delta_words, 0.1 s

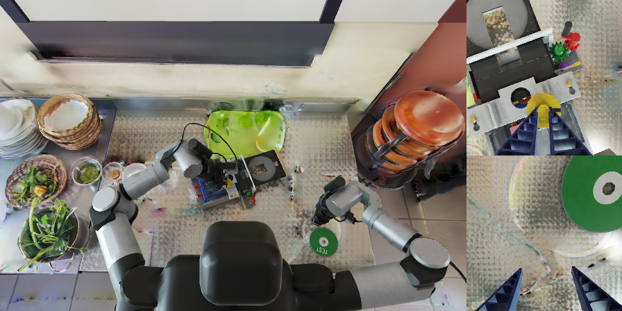R 361 1110 238, 1 100 1, -41 1 -91, 59. L -11 1038 352, 50 87 0, 1 0 -100, 14. Camera 1171, 2 91 41, 100 -2 0

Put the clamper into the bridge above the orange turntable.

R right 25 down 13 near 52 ccw 9 open 1 L right 10 down 9 away 36 ccw 4 close 14
